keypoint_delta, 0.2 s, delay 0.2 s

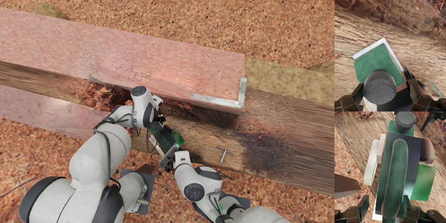R 28 906 -47, -18 93 32, 67 -12 73, 60. L -72 955 132, 16 95 -28, 98 -11 16, 79. Camera 1053, 0 98 22, 100 0 0

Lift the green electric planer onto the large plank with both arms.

R470507513532508532551480518 L494504475481516547491506537
